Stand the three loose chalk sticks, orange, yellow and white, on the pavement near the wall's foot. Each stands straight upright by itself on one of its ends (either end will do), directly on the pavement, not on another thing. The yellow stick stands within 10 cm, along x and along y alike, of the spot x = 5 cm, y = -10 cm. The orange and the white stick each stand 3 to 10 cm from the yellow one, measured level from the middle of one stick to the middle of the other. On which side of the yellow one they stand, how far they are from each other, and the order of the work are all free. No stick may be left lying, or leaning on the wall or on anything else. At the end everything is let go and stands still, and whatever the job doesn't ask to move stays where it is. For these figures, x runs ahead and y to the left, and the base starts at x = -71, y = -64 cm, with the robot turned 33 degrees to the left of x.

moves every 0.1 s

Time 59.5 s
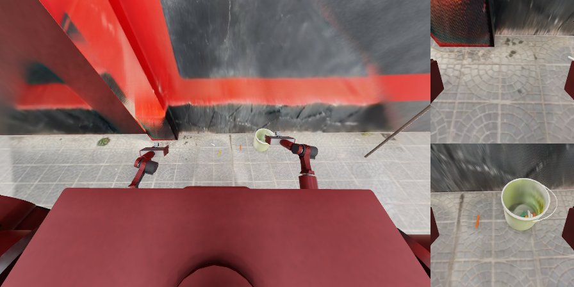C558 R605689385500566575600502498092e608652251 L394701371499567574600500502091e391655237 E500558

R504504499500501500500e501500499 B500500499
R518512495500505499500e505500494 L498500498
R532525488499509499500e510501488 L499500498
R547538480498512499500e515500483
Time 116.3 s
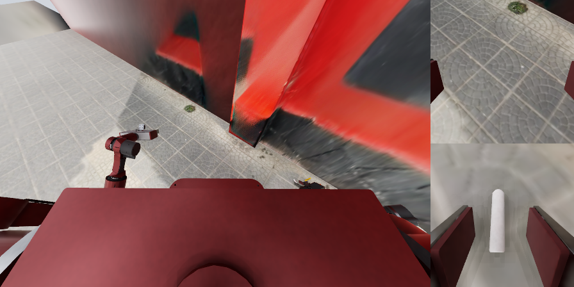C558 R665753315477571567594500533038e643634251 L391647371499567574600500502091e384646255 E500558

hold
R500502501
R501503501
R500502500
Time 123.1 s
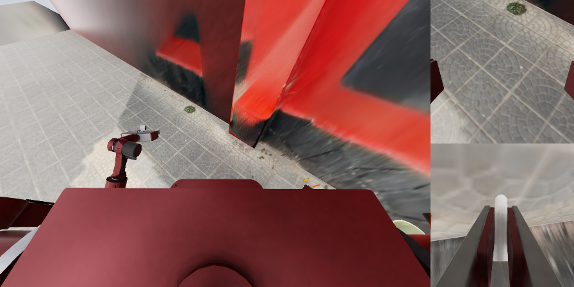C558 R677750307510576565411478539008e657631215 L392653370498567574600500502091e386651252 E500558

R503500498501487487492
R504500498502488488493
R503501498502488488493
R503502499501488487493
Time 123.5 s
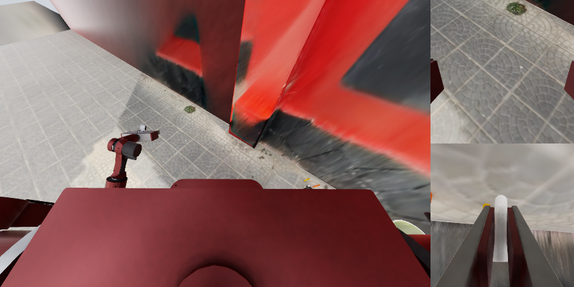C558 R679750306511573568403494523008e658630216 L392653370498567574600500502091e386651252 E500558

R501504500500493493493
R500504500
R501503501
R501503500
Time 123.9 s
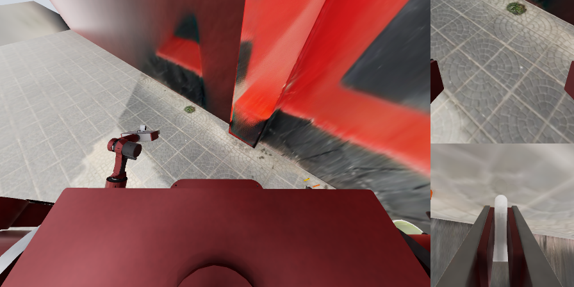C558 R680752306512572569401500516008e658631218 L392653370498567574600500502091e386651252 E500558

R500503500
R500503500
R500503501
R500503501
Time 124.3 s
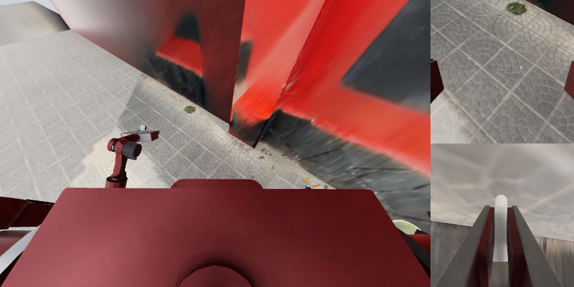C558 R680753306512572569401500516008e658632220 L392653370498567574600500502091e386651252 E500558

R500502500
R501502500
R501503500
R500503501
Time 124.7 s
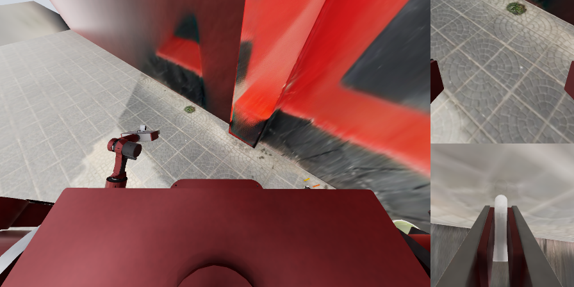C558 R680755306512572569401500516008e657632221 L392653370498567574600500502091e386651252 E500558

hold
R500501500
R500502500
R500502500
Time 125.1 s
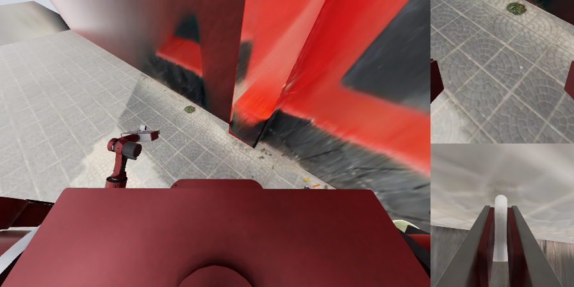C558 R680755306512572569401500516008e657633222 L392653370498567574600500502091e386651252 E500558

R501501500
hold
hold
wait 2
R500501500
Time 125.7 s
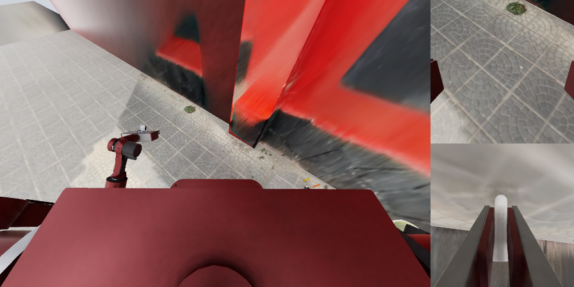C558 R680756306512572569401500516008e657633223 L392653370498567574600500502091e386651252 E500558

hold
hold
hold
R500500501500500500530
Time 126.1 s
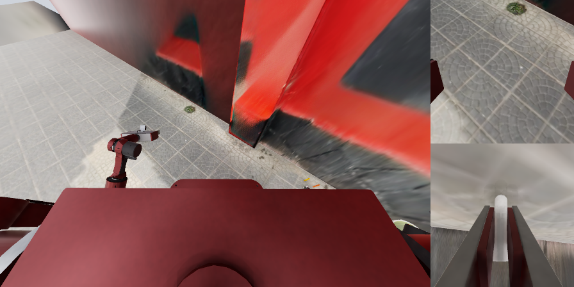C558 R680756306512572569401500516017e657633223 L392653370498567574600500502091e386651252 E500558

R500500500500500500530
R500500500500500500512
hold
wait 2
R500496499
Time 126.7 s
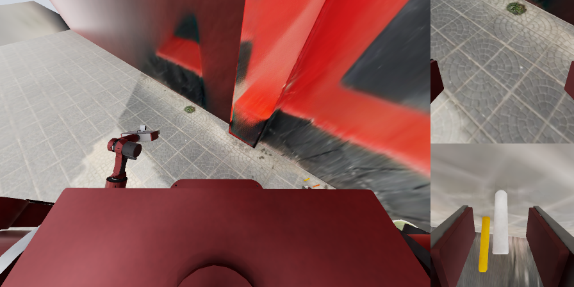C558 R680756307512571569401500516038e657633222 L392653370498567574600500502091e386651252 E500558

R499492497
R499489497
R500488494
R500487494
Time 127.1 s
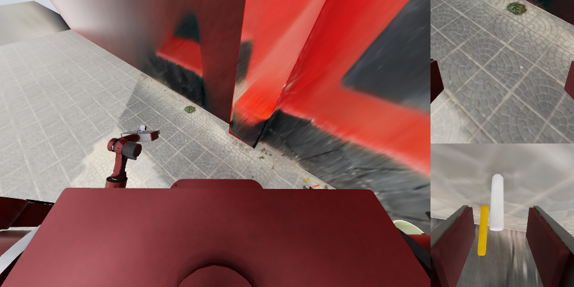C558 R679751306512571569401500517038e658631217 L392653370498567574600500502091e386651252 E500558

R500487495
R499488494
R499488492
R499489492
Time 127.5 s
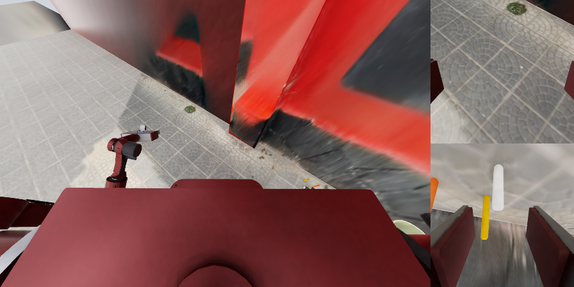C558 R679746304512571569401500517038e658629210 L392653370498567574600500502091e386651252 E500558

R499489492
R499489491
R499489491
R499489491
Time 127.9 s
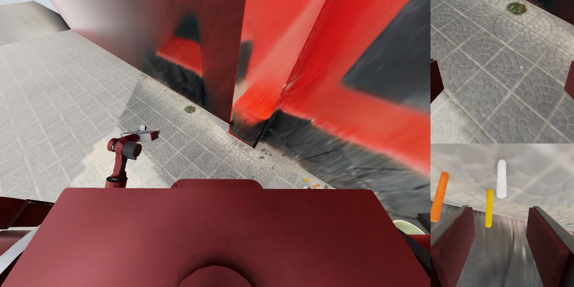C558 R679740300512571569401500517038e657626203 L392653370498567574600500502091e386651252 E500558

R498490491
R499495495
R500499498
hold
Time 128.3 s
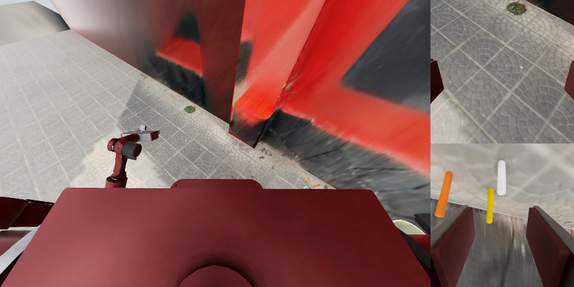C558 R679738299512571569401500517038e656625200 L392653370498567574600500502091e386651252 E500558

hold
hold
hold
hold
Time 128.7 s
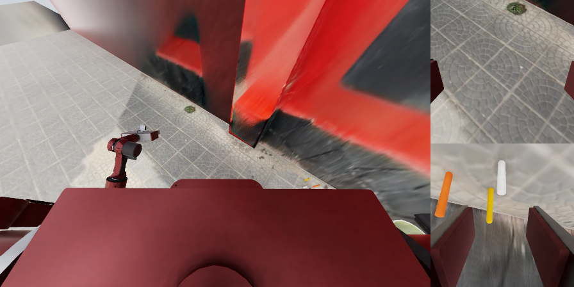C558 R679738299512571569401500517038e656625200 L392653370498567574600500502091e386651252 E500558

hold
hold
hold
hold
